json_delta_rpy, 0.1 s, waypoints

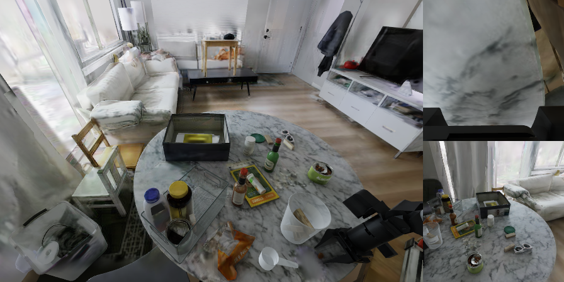R 272 41 15, 23 36 -90, -85 52 0, 38. Camera 358 433 589, 58 -53 -62, -65 -76 3

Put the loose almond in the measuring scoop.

{"arm": {"position": {"x": 0.7, "y": -0.3, "z": 1.4}, "rotation": {"roll": 0.0, "pitch": -0.2, "yaw": -0.2}, "grip": 0.00}}
